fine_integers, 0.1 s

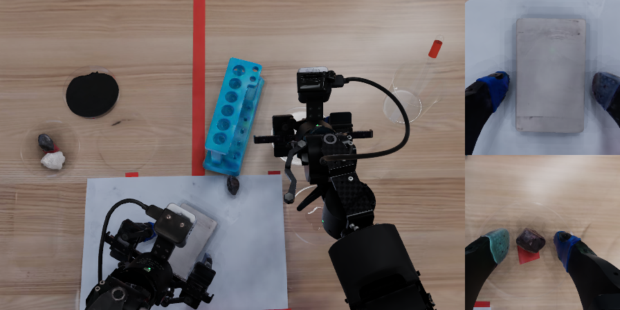R 368 -151 17, 53 0 -85, 2 -100 2, 42. L 188 44 14, 51 -31 -80, -53 -85 -1, 77. Camera 45 -27 899, 30 -1 -95, -3 -100 0
36787,-15069,1676,30088,431,8694,4198,18834,4405,1397,27255,-7814,8989,7661

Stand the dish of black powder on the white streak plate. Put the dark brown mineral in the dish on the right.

36945,-14950,1911,30135,399,8777,4324,18901,4166,1503,27220,-7767,8937,7666
